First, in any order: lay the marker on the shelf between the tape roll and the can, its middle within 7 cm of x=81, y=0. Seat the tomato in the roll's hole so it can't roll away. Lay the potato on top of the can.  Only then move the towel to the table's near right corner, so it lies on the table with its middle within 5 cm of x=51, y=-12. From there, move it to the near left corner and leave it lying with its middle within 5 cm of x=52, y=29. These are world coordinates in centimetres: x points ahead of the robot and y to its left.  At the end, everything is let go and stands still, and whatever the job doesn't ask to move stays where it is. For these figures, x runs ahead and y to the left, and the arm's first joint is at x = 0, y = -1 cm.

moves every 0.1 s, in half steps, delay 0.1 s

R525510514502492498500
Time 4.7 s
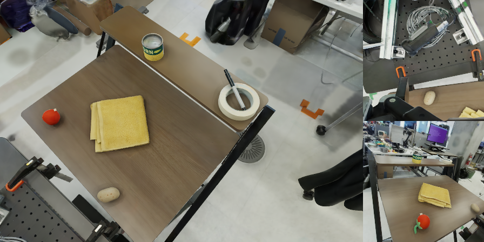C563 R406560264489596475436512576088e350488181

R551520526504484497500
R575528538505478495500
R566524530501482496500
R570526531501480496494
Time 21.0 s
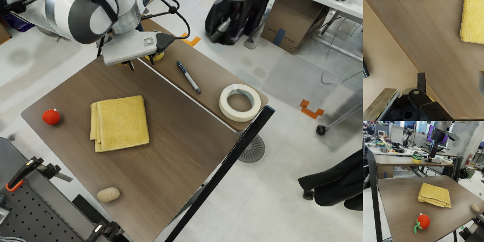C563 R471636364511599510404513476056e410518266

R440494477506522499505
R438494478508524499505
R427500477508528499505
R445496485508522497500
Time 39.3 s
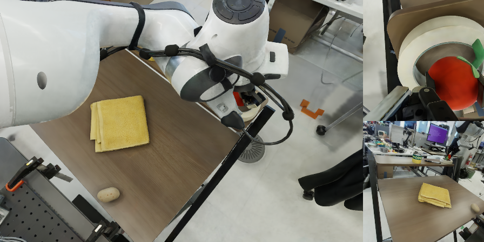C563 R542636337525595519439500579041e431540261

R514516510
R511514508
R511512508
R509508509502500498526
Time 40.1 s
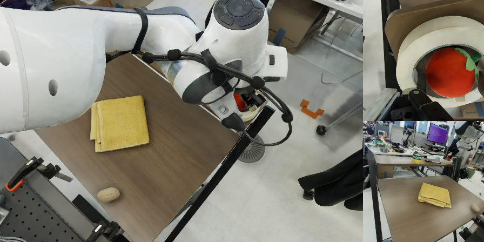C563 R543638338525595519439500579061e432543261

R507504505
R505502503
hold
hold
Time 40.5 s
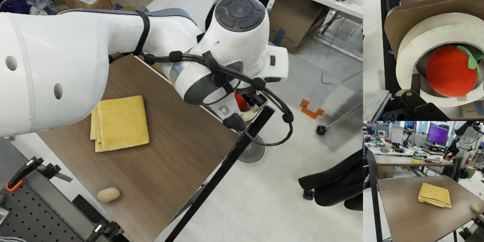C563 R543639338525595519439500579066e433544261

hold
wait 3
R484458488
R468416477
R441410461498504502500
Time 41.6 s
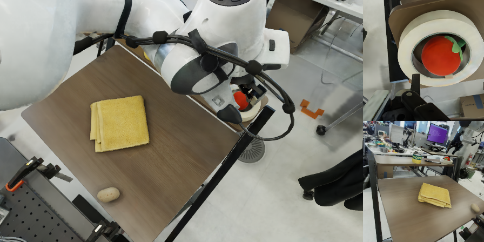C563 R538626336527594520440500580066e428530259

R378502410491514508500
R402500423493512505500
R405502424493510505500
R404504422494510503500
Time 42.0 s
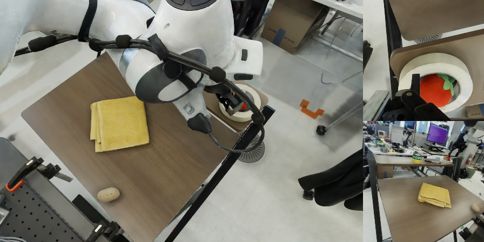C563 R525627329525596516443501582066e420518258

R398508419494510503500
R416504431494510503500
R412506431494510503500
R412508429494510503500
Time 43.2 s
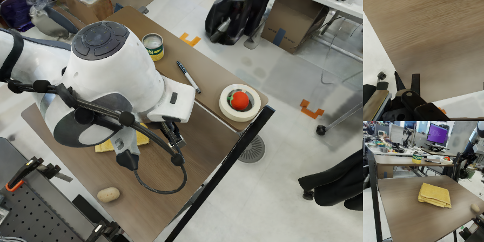C563 R495639311523597507452505587066e406504255

R413518427496512503500
R427512439498510502500
R425512437498510502500
R423514436498510502500
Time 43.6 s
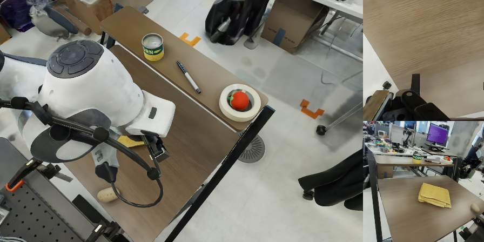C563 R486643305522597504455506589066e403502255

R413518429496510503500
R429510439498508502500
R425510437498508502500
R425512435498510502500
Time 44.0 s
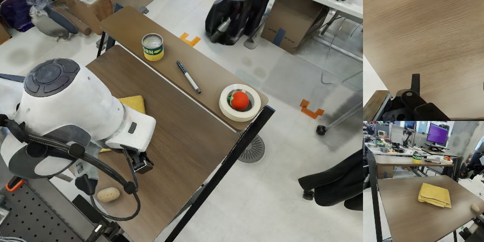C563 R476648300521598502457507590066e400501255

R416516431496512503500
R432510440498510502500
R428510441498510502500
R427512437498510502500
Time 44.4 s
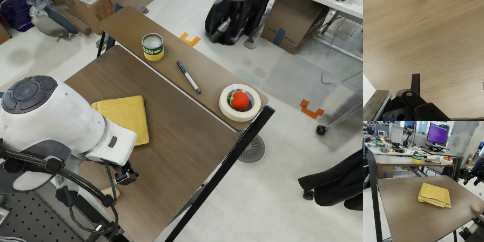C563 R467653294520598500459509591066e397500256

R422514434498512502500
R434510440498510502500
R440506445498510502500
R447504450498510502500
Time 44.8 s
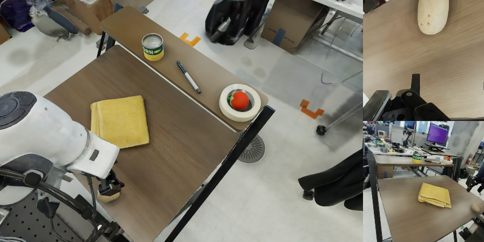C563 R458657288519598498461510592066e395500256

R454502453500510502500
R458500456500510500500
R463500459500510500500
R466498465500510502500
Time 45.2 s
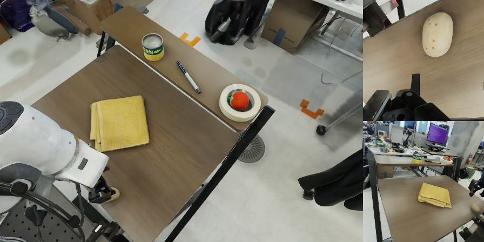C563 R452659285519598497463510592066e394500257

R471498468500510502500
R475498470500508500500
R475498470500508500500
R473498470500508500500
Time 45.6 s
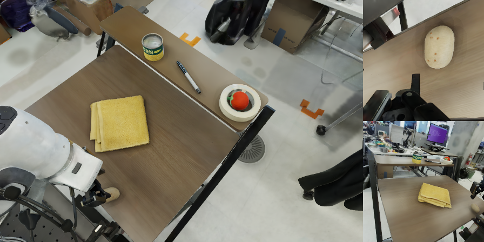C563 R449660283518598496463511592066e393500257

R477498471500508500500
R484496474502508500500
R488494476502508500500
R490494477502508500500
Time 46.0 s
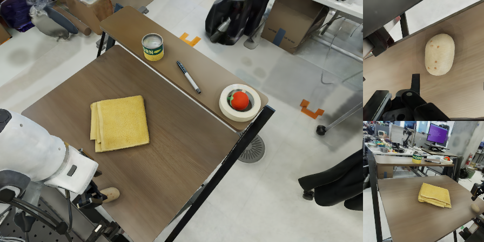C563 R447661282518598496464511592066e392500258

R490494477500508500500
R492494477500508500500
R491492481
R494492489
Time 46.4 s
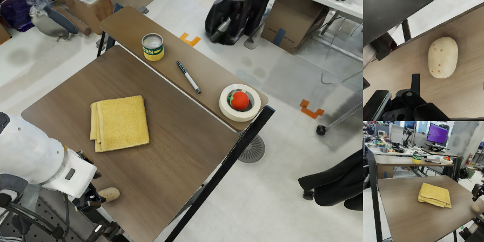C563 R447661280518598495466511593066e392500258

R497490494
R500490498
R502492498
R502496498
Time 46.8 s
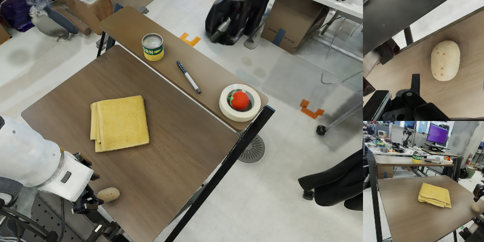C563 R446660279519598495468511594066e391499257

hold
hold
hold
hold
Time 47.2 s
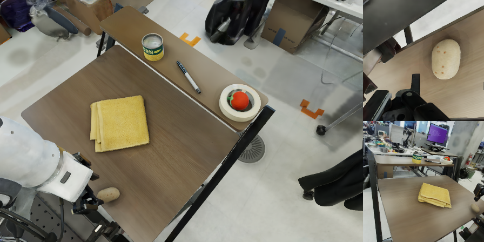C563 R446660279519598496467510594066e391499257

hold
R506528501500504502493
R511550502502508502493
R514566502503512504494
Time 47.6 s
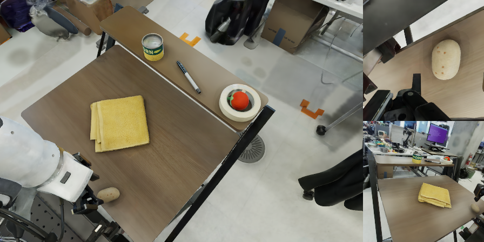C563 R446660279518598496467510594061e392499257

R519560505502510502500
R519562507502506500500
R518558511
R512556514
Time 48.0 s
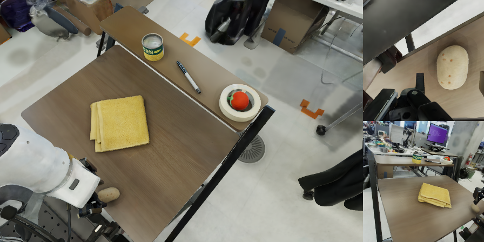C563 R447666277516599495470510595058e398503259

R512552512
R510548513
R510544513
R510540513
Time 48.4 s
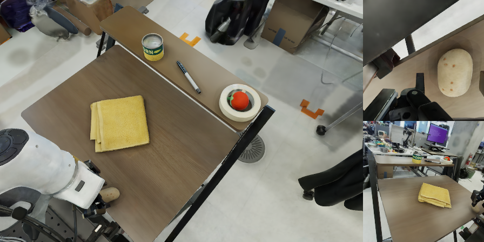C563 R448671278517598495470510595058e401507262

R508538513
R508536511
R506532511
R504528512
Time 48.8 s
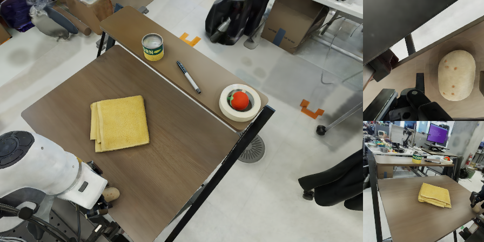C563 R449673278517598495470510595058e402509263

R504526512
R504522512
R504520510
R503514506
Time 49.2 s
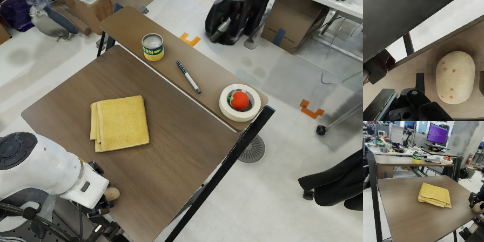C563 R449675278517598496470509595058e403511264

R501508504502502500460
R498504502500502500460
R498500500500500500460
R498498500500500500460
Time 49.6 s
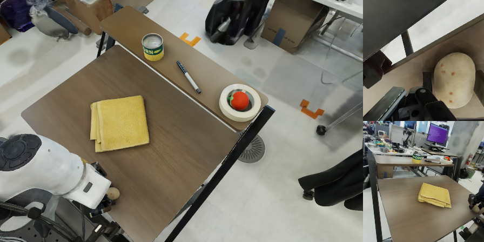C563 R450677279517598496472509595042e405513265

R498496500500500500464
R500496498500500500472
R500496498500500500472
R500496498500500500472
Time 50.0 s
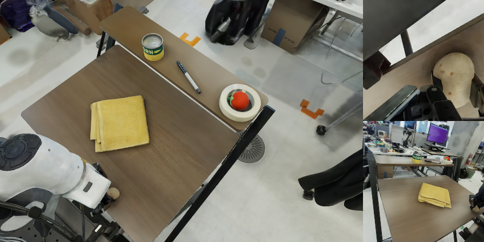C563 R449677279517598496472509596029e404513265

R500496498
R500496498
R500496498
R500496498
R500496498
R500496498
R500496498
R504450513500494500490
R507406529500488500490
R511374555500482500490
R504358574498476502490
R502368597499474504490
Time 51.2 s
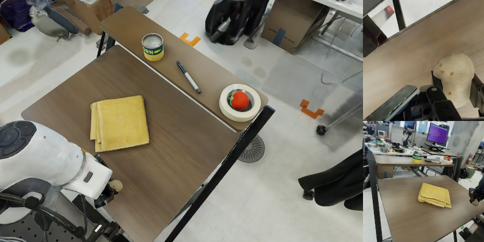C563 R453667285520598498468508594029e400507261

R506386611499472504490
R511412606496474503490
R520434596496476503490
R522450588494478501490
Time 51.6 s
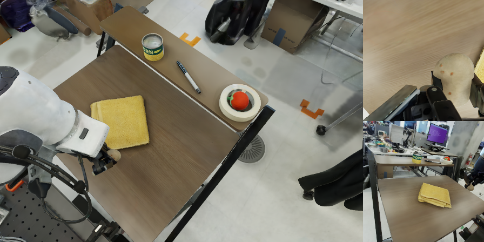C563 R455649300520598502457506590029e391497254

R517468564494482501490
R517468566494484501490
R515466570494482501490
R517460582494480501490
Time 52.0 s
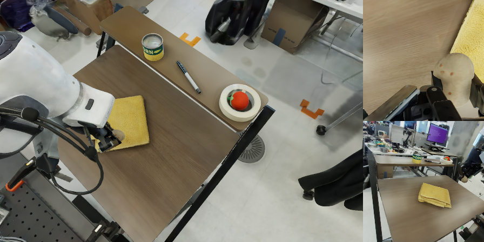C563 R458643311520598504451507587029e390496253

R513468569494484503490
R514468573494484503490
R513468577494482503490
R514466589496480503490
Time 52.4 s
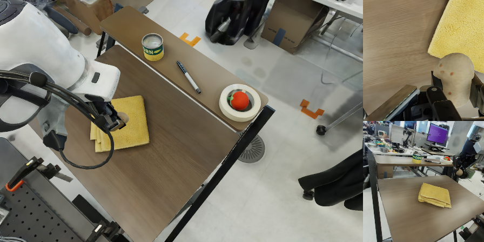C563 R461636320520598505446507584029e390496253

R510476575496482501490
R513478577494482501490
R515480579494482501490
R519476590494480503490
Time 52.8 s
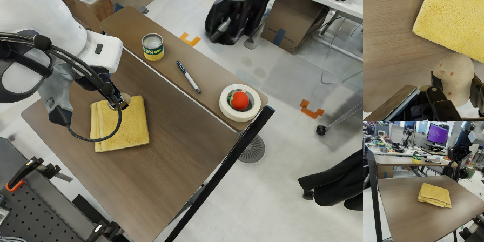C563 R463629330521598507440507580029e390497254

R516484576494482503490
R517486580494482503490
R516488587494482503490
R516486599494480503490
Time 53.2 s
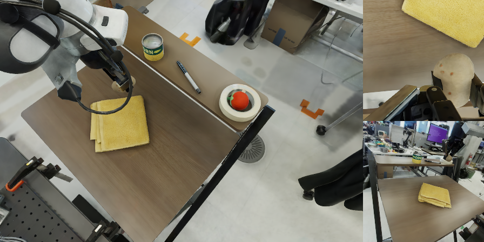C563 R466624340521597508435507576029e391498256

R512494585494482503490
R512496589496482503490
R513498593496480503490
R513496603496478503490
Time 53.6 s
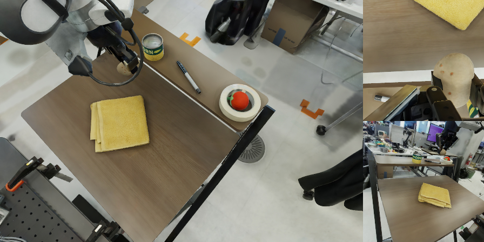C563 R469619351521597509431508572029e393502260

R509502590495482505490
R509504594497480505490
R510506600497478505490
R511508608497476505490
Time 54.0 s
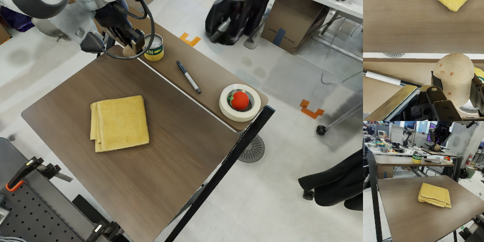C563 R472615361522597511426509566029e395507264

R506512596497480507490
R505516590497482507490
R501520583497484507490
R498522577499484506490
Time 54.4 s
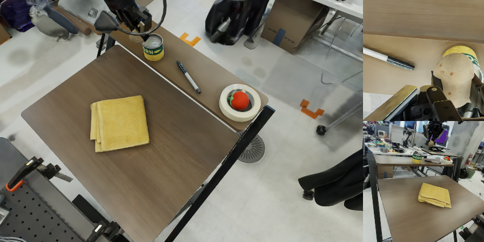C563 R475613372522597512421511561029e398514269

R495522570499484508490
R490524562499486508490
R489522555499486508490
R486522549499488508490
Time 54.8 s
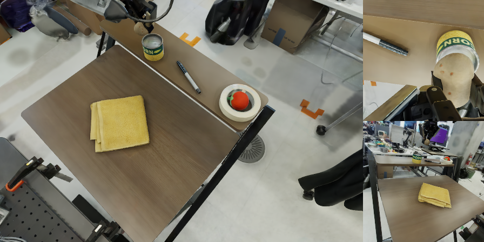C563 R477613378522597512419511558029e401520272

R483522545499488508490
R483522543500488510490
R481522544500488510490
R480524538500490510490
